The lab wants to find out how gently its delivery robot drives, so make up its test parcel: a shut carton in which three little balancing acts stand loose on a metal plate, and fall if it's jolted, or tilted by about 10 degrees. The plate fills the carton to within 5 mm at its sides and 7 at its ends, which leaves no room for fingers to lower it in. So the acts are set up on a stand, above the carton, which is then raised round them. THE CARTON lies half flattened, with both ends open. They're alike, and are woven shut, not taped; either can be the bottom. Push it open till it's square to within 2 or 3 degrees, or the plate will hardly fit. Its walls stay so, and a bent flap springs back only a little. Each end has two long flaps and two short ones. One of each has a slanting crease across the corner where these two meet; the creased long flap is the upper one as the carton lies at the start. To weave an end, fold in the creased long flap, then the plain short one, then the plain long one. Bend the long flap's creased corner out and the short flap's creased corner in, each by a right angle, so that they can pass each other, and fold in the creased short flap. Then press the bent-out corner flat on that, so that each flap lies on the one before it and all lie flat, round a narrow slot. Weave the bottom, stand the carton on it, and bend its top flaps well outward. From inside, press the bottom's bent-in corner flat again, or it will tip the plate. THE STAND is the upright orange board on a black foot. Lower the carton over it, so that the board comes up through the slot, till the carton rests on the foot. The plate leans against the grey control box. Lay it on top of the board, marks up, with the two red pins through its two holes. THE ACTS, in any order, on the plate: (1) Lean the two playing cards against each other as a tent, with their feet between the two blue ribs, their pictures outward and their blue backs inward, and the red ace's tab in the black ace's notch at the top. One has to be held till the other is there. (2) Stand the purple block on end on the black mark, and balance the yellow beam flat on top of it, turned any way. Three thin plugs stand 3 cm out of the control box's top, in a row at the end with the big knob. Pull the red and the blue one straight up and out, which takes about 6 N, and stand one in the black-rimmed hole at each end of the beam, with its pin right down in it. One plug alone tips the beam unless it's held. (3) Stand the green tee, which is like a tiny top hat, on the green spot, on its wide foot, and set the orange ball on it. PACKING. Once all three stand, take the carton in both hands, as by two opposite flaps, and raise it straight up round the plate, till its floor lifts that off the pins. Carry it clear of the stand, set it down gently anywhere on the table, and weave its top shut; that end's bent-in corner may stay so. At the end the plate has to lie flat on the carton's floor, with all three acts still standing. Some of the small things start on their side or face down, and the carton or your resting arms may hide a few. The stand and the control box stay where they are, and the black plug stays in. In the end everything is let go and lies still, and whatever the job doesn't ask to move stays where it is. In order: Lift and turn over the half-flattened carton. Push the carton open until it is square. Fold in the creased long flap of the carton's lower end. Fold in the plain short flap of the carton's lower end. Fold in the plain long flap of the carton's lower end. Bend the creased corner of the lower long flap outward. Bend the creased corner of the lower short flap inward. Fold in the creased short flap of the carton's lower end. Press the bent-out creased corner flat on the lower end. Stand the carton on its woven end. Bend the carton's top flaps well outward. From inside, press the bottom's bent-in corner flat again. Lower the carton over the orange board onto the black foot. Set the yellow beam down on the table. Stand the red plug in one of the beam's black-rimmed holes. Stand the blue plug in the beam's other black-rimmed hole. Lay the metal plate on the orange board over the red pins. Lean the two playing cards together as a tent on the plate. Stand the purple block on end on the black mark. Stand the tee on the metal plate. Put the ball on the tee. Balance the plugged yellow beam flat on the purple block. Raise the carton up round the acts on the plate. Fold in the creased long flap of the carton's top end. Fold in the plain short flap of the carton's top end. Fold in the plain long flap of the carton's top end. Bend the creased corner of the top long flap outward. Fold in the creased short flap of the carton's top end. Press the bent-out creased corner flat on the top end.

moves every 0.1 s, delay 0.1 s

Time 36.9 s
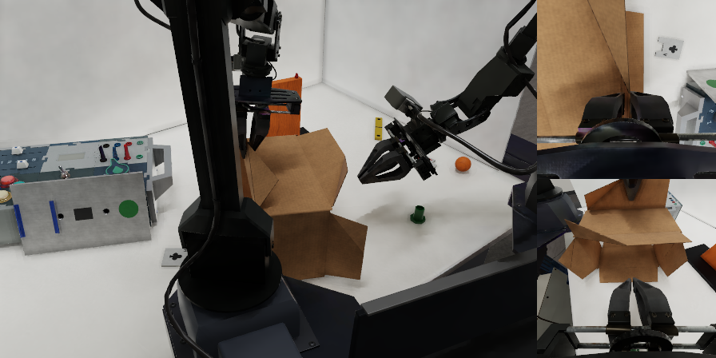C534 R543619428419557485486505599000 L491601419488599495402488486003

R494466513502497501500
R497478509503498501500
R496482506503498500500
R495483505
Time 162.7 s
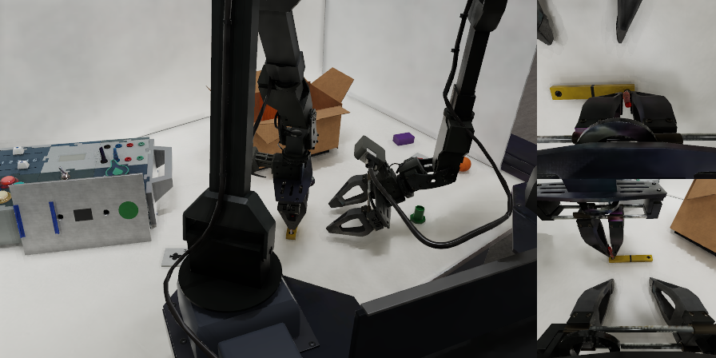C534 R531642427419557513519504598066 L511638419501600499481500402006

hold
hold
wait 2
L499500500500500500519
L499500500500500500519
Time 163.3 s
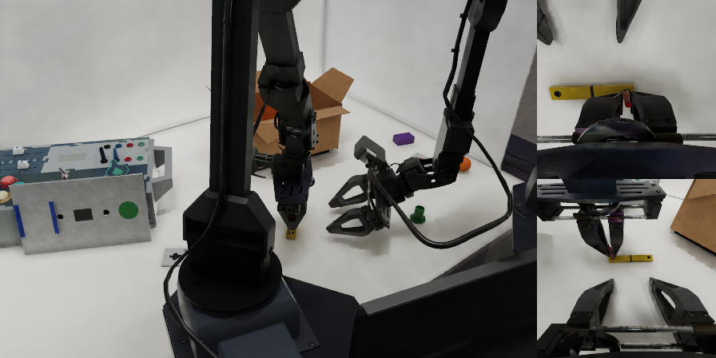C534 R531642427419557513519504598066 L511638419501600499481500402008

L499487500500500500514
L499474500
L491464504500498500500
L482461510501497499500
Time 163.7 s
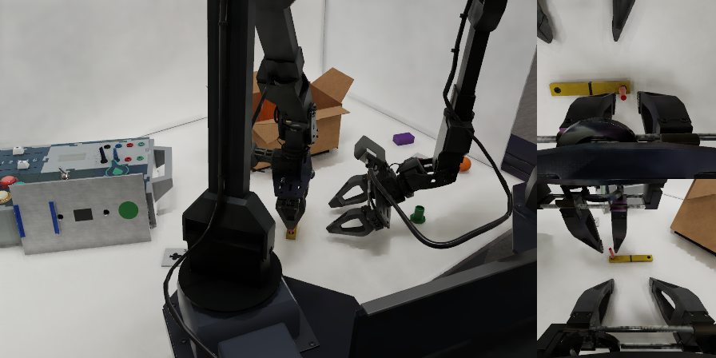C534 R531642427419557513519504598066 L510634418500600498481498402024

L473466517502496499500
L468472519502495499500
L466476520502495500500
L478482516503496500500
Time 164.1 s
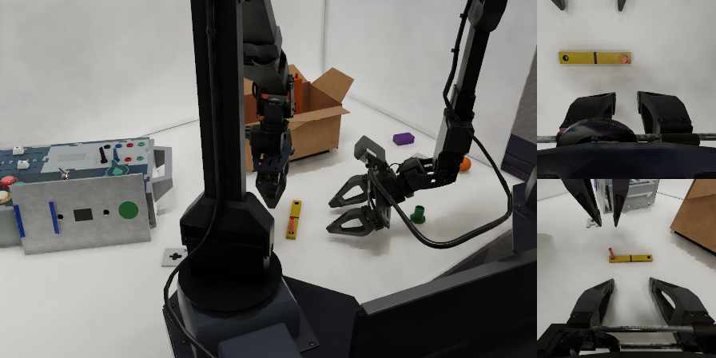C534 R531642427419557513519504598066 L500624421500600496485497401024

L477483516503497500500
L473482518503497499500
L465480520502495499500
L475484517503496500500
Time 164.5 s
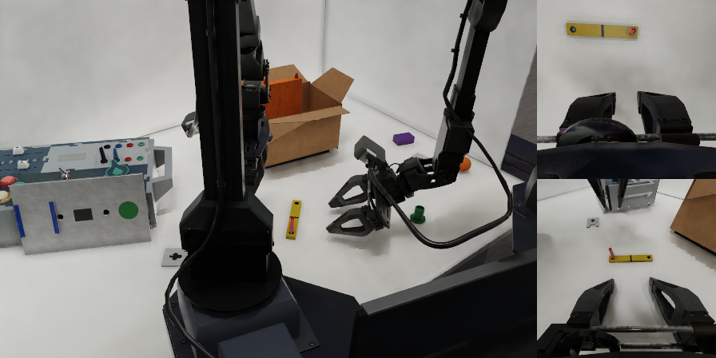C534 R531642427419557513519504598066 L491620425501600497489497401024

L476486516502496500500
L472485518502497500500
L463484520502495500500
L474488515502496500500
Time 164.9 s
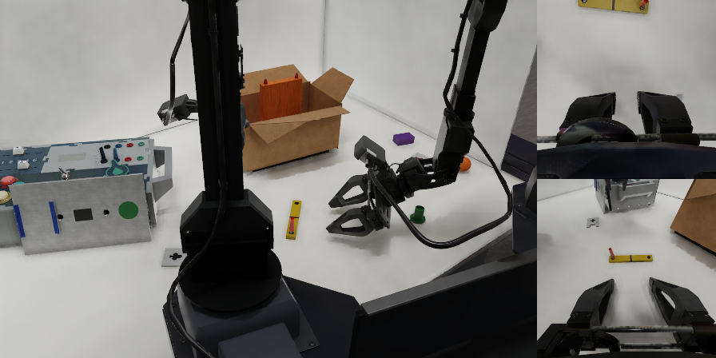C534 R531642427419557513519504598066 L481616429501600497493497400024

L474489516502497500500
L471489519502497500500
L462488521502495500500
L473489516502496500500
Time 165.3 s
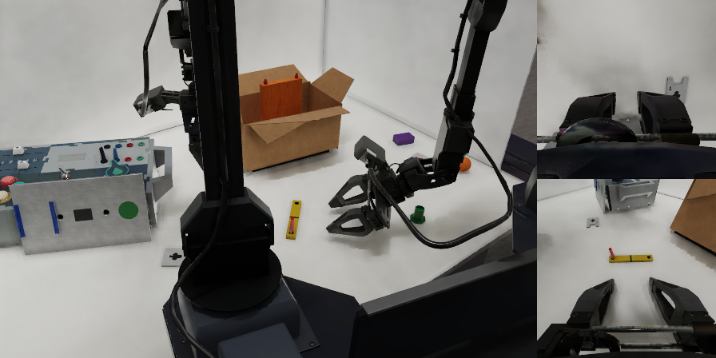C534 R531642427419557513519504598066 L471614433502600497498497400024

L473490516502496501500
L469490518502497501500
L461489521503496501500
L457491521502495501500
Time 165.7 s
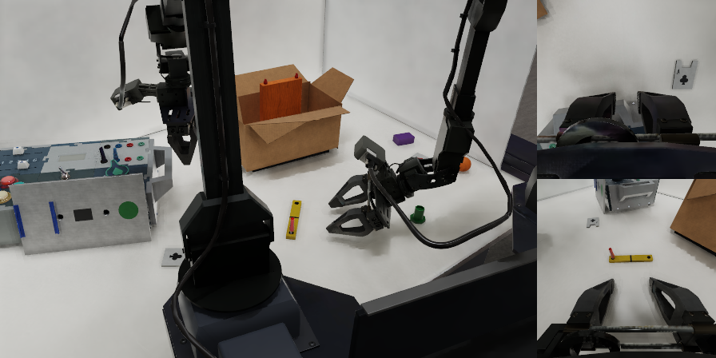C534 R531642427419557513519504598066 L461612437502600497502497400024

L457491521502494501500
L459492521502495501500
L458492521503495501500
L457493521503495501500
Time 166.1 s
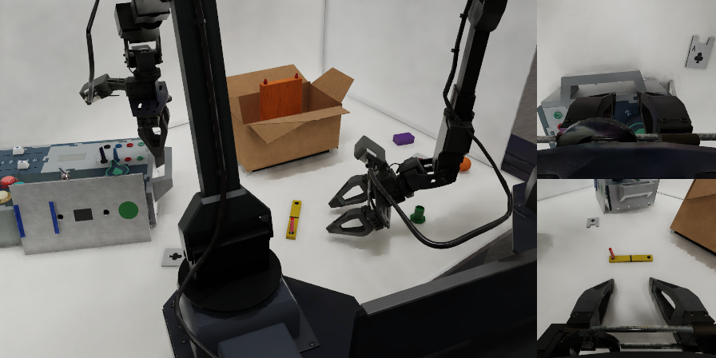C534 R531642427419557513519504598066 L447612442502600497509497400024

L460494520502495501500
L471493516502497501500
L476493514503498501500
L478493514503498502500
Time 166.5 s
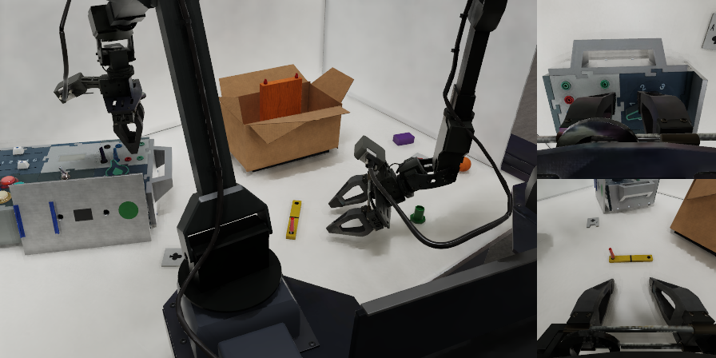C534 R531642427419557513519504598066 L435613447503600497514496401024

L478494513503498502500
L480493512503498502500
L483492511503499502500
L486492509502499501500
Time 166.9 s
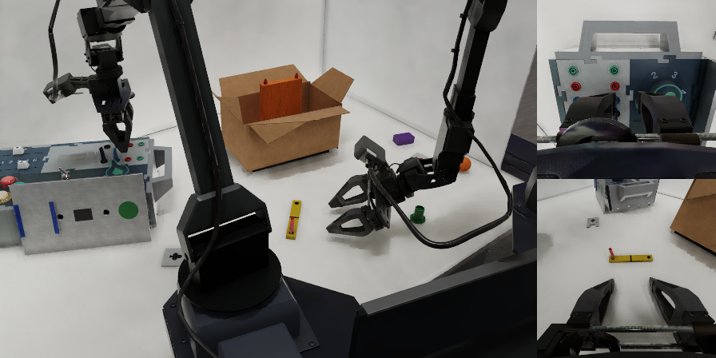C534 R531642427419557513519504598066 L430614449503600497517497401024

L487492509
L488491509503499502500
L488491509503499502500
L488491509503499502500
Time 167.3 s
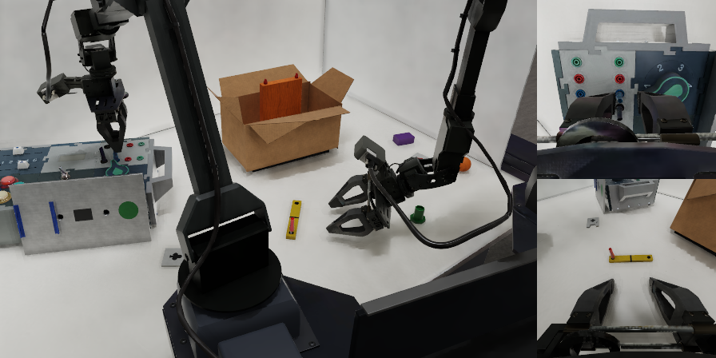C534 R531642427419557513519504598066 L427614450503600497518496402024

L490490508503499502500
L492490506503499502500
L494490505503500502500
L495491505
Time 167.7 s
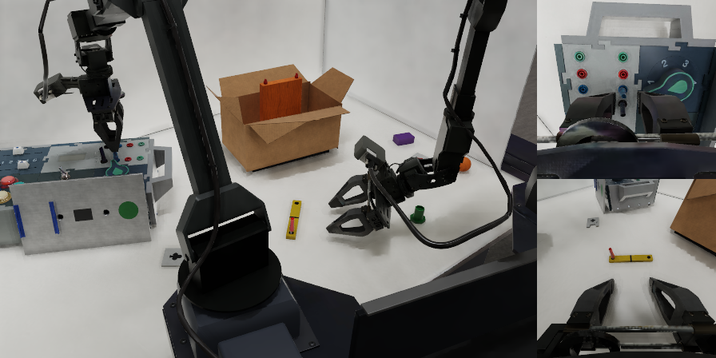C534 R531642427419557513519504598066 L425614451503600497518496402024

L495490506503500502500
L495490506
L496491505
L497493503
L498494502
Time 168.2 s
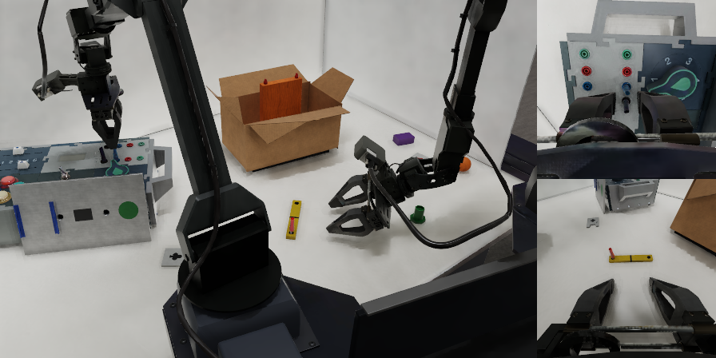C534 R531642427419557513519504598066 L425613452502600498519498402024

L499495501
L500496501
L500496501
L500497501
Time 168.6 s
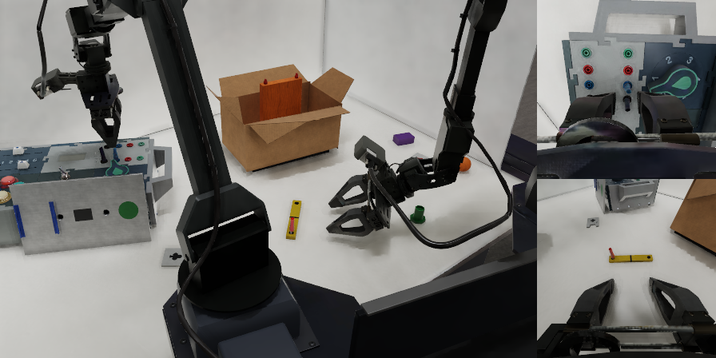C534 R531642427419557513519504598066 L424613452502600499519499402024

hold
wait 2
L501505498499501500500
L502511496
L502511496
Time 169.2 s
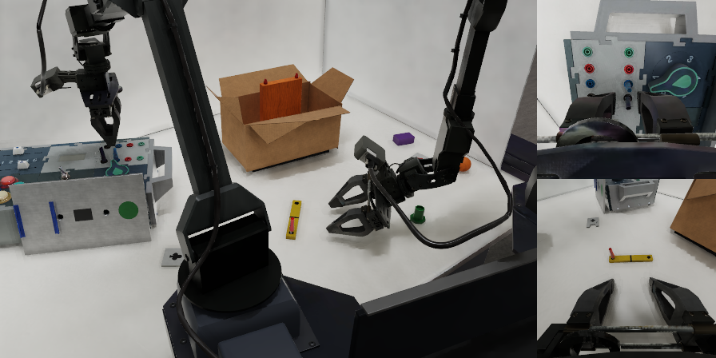C534 R531642427419557513519504598066 L424612452501600500518500402024

L503515495
L503516495
L503517496
L503515496498501498500
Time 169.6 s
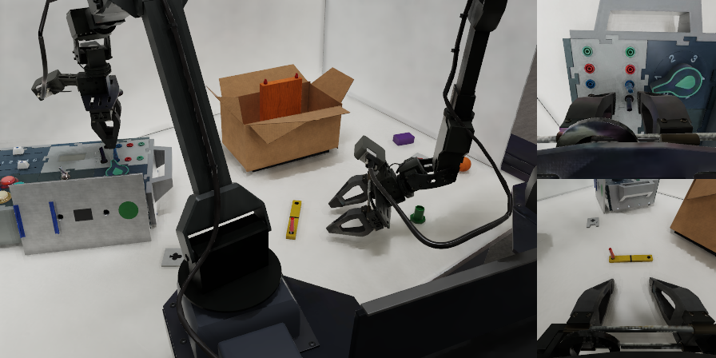C534 R531642427419557513519504598066 L424614453500600501518501402024

L504517495498501498500
L504520494497501497500
L504522495497500497500
L504522494497500498500
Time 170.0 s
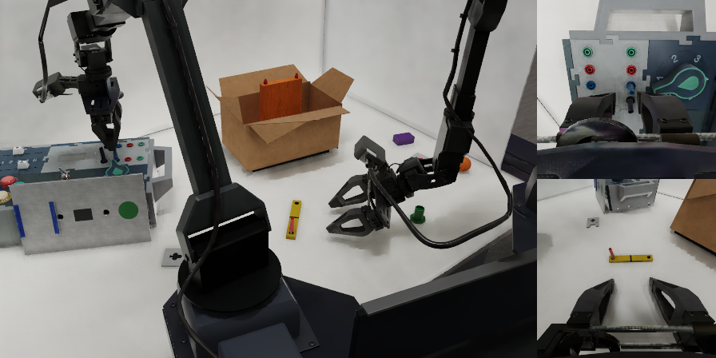C534 R531642427419557513519504598066 L424616453500600502517502401024

L504519494497500498500
L504516494497500498500
L504514494497500498500
L504514494497500498500
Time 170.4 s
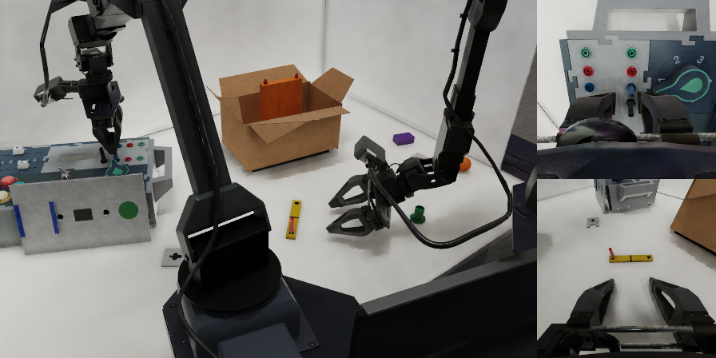C534 R531642427419557513519504598066 L424617453500600502517502401024

L504513494497500498500
L504513494497500498500
L503510495497500498500
L501506497
L501503499
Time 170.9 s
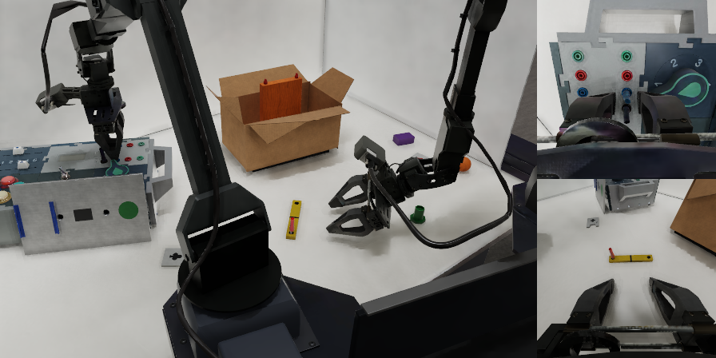C534 R531642427419557513519504598066 L425620452501600499517499401024

hold
hold
hold
hold
L500499500500500500476
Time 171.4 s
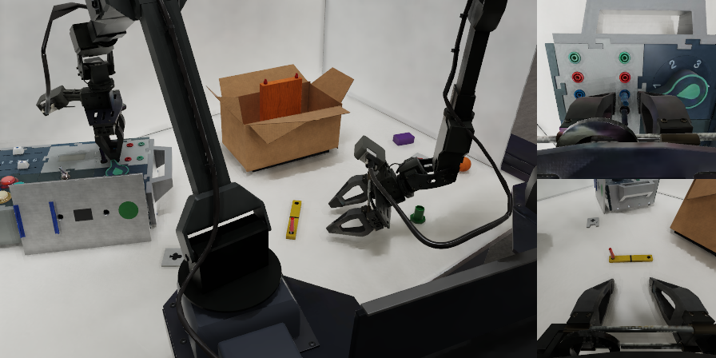C534 R531642427419557513519504598066 L425621451502600498517498401024

L499499501501500500476
L500499500500500500489
L500499500500500500494
L499499500500500500494
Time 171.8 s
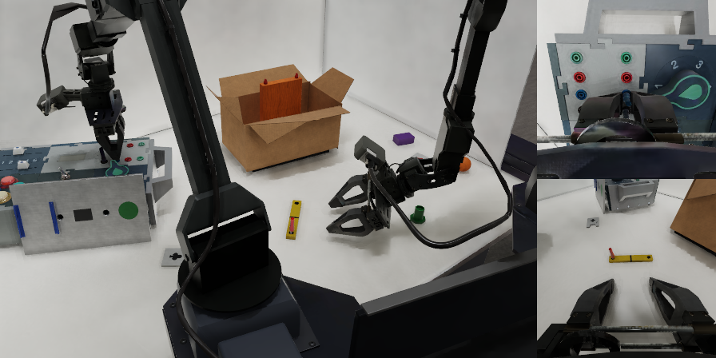C534 R531642427419557513519504598066 L425621451502600499517498401007

L499499500500500500494
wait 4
L499497501
L499493503
L499490503
L500489503
L500488503
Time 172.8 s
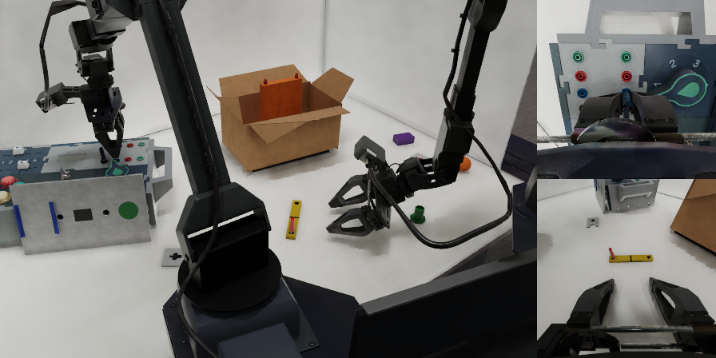C534 R531642427419557513519504598066 L425619451503600498517497401007

L500485503
L500483503
L500481503
L502465503503500502494
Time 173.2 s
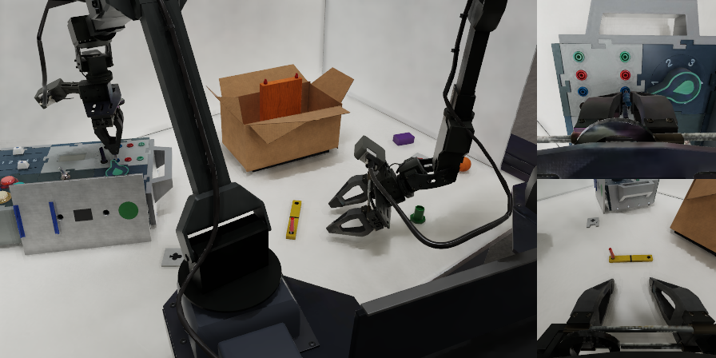C534 R531642427419557513519504598066 L425617451503600496517496401007

L505451503503500502494
L519463503503502502494
L533483501502504501494
L544498500501506501494
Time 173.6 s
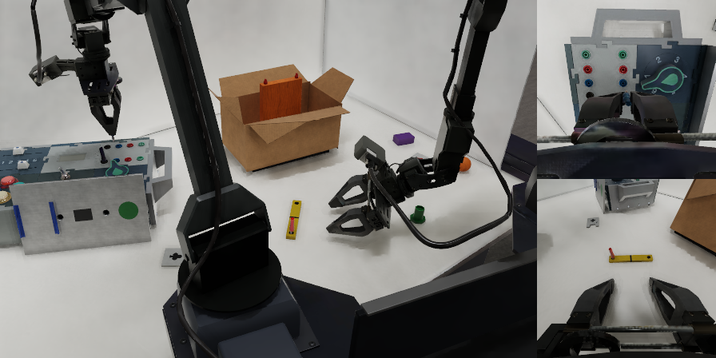C534 R531642427419557513519504598066 L428606450503600498516497401007

L534501501501505501494
L532503499502504501494
L535506496501504501494
L542507496501504501494
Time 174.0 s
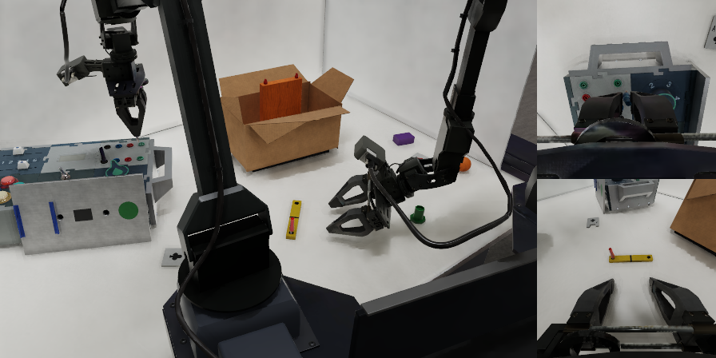C534 R531642427419557513519504598066 L439607450502600498511498401007

L535505499501504500494
L534504499501504500494
L536506496501504500494
L543508496501505500494
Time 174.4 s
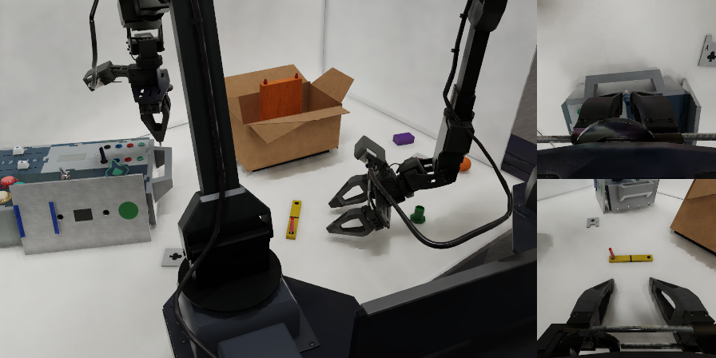C534 R531642427419557513519504598066 L450609449502600498507498400007

L535506498501505500494
L534506497501504500494
L537508495500504500494
L544509495501505500494
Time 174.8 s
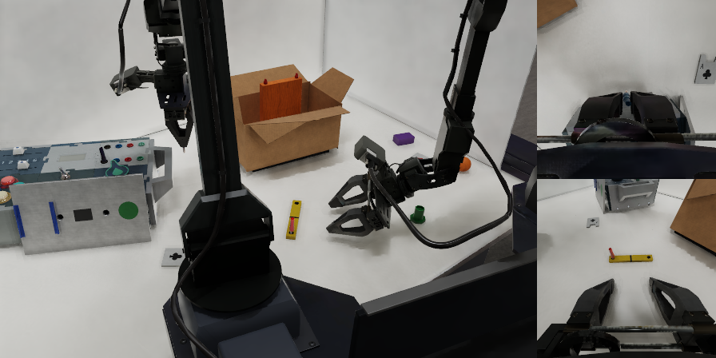C534 R531642427419557513519504598066 L461612448502600498502498400007

L535507496501504500494
L533507496501504500494
L536509495500504500494
L544510494500505500494
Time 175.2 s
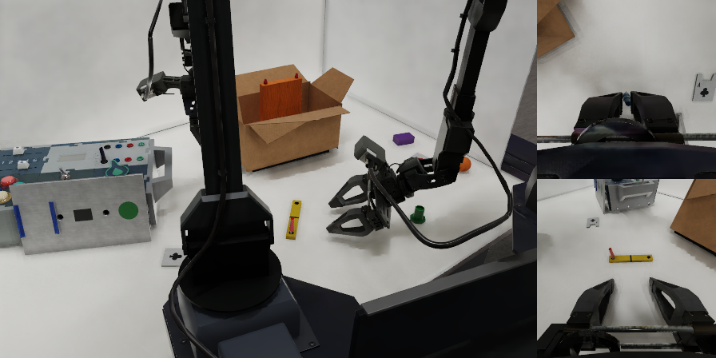C534 R531642427419557513519504598066 L472614447502600499498499400007

L534508495500505500494
L533507494500504500494
L536509493500504500494
L543510493500505500494
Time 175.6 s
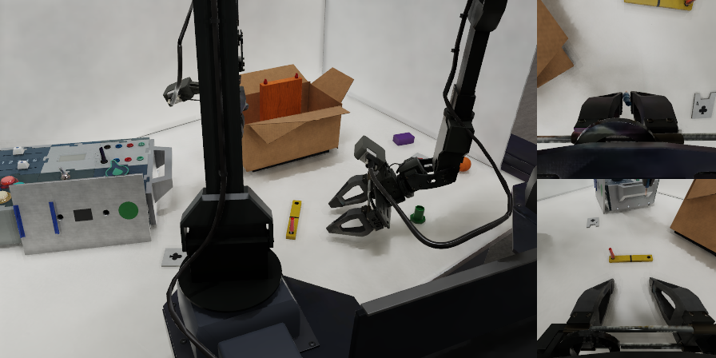C534 R531642427419557513519504598066 L484616446502600498493498400007

L533508494500505501494
L532509493500504501494
L535511493500504500494
L542513491500506500494
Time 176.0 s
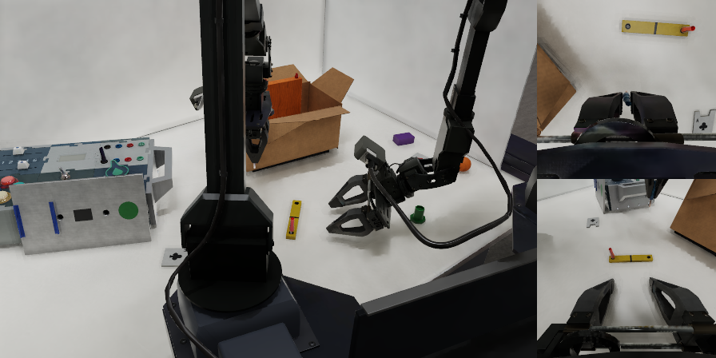C534 R531642427419557513519504598066 L496618445501600500488500401007

L533512492499505500494
L529515491498504500494
L526517492498502500494
L527516492499503500494
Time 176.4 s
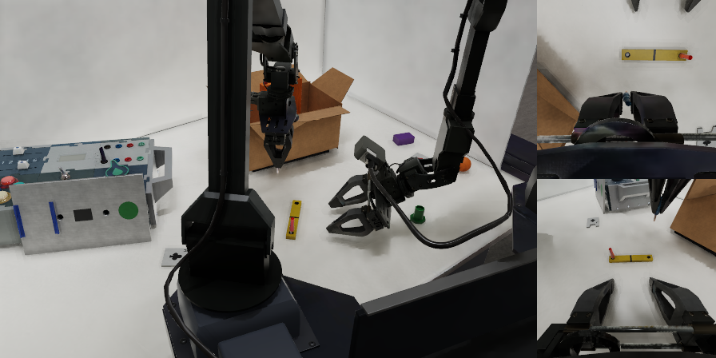C534 R531642427419557513519504598066 L506621444501600500484500401007

L525515492499503500494
L518513492499503501494
L511515493
L507516494
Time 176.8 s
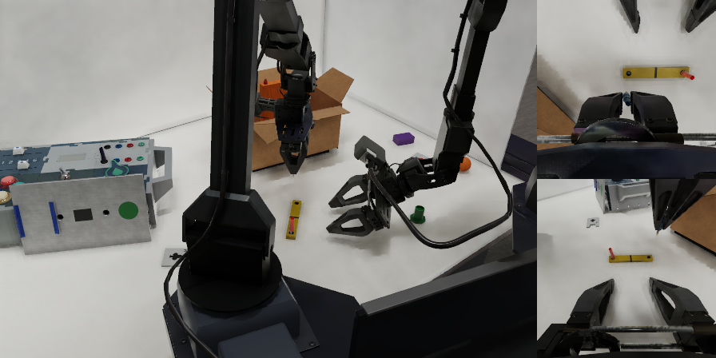C534 R531642427419557513519504598066 L512624443501600500481501402007

L504516494
L504516493
L504515493
L504515493
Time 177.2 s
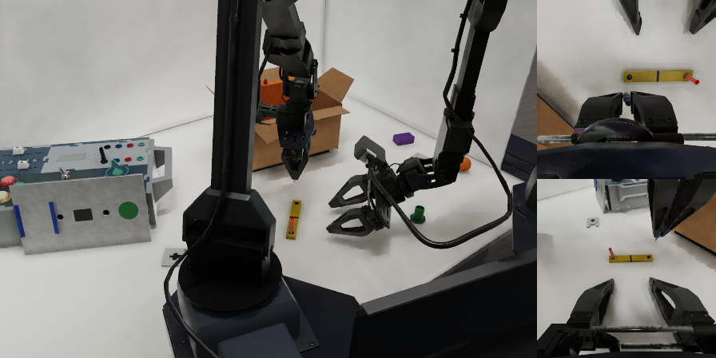C534 R531642427419557513519504598066 L513627443501600500481501402007

L504515493
L503512493
L503509493
L503507493
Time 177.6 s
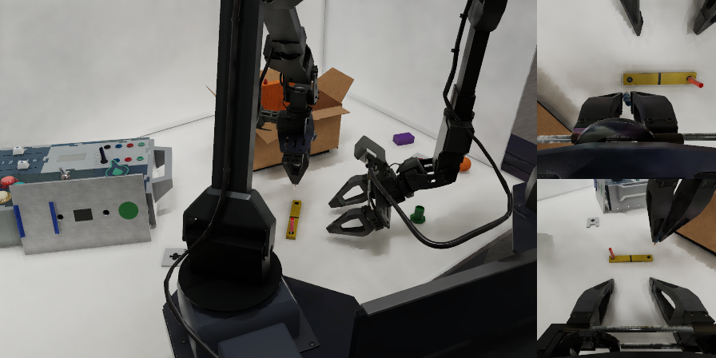C534 R531642427419557513519504598066 L513629443501600500481501402007

L503506493
L503506493
L503504495
L502503496
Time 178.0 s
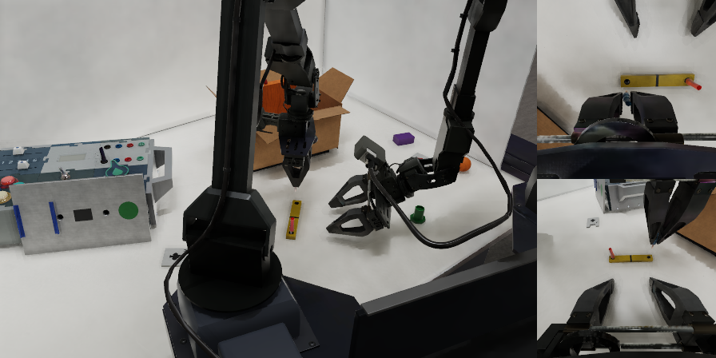C534 R531642427419557513519504598066 L514630442500600499481499402007

L501502498
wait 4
L501502500
L501505501
L501505500
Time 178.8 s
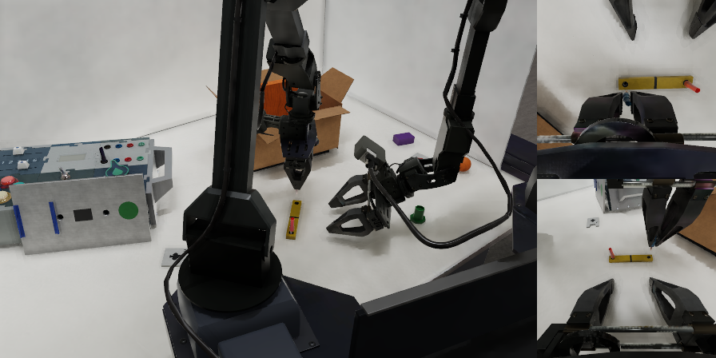C534 R531642427419557513519504598066 L514631442500600499481499402007

L500506500
L501507500
L501509500
L501509500
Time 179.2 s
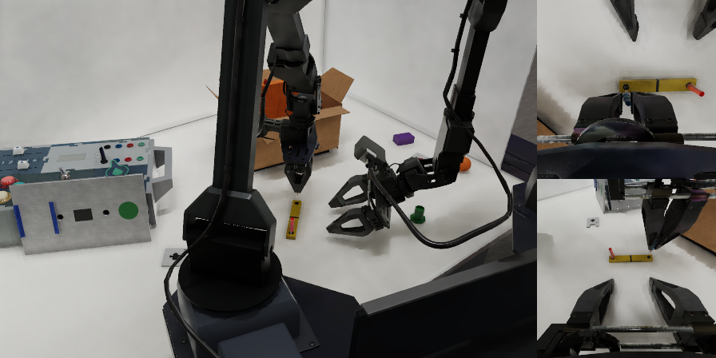C534 R531642427419557513519504598066 L515634442500600499481499402007

L500505500
L500502499
L500501499
hold
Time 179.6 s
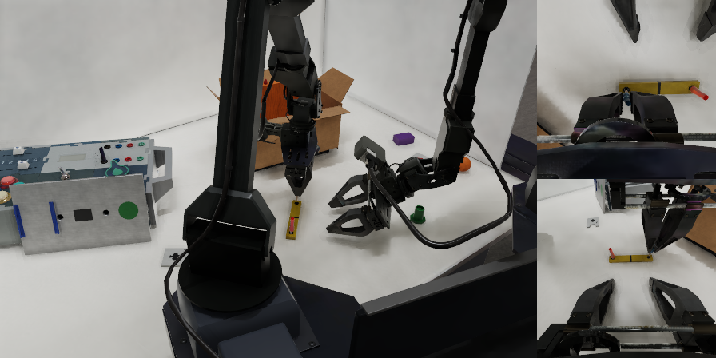C534 R531642427419557513519504598066 L515635442500600499481499402007

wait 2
L498502500
L496503500
L497505500
L498506500
L498507500
L498507500
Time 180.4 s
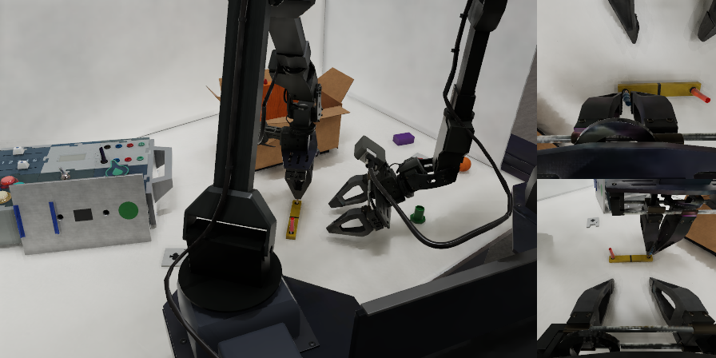C534 R531642427419557513519504598066 L515637442500600499480499402007

L498504501
L498502500
L498501501
L498501500
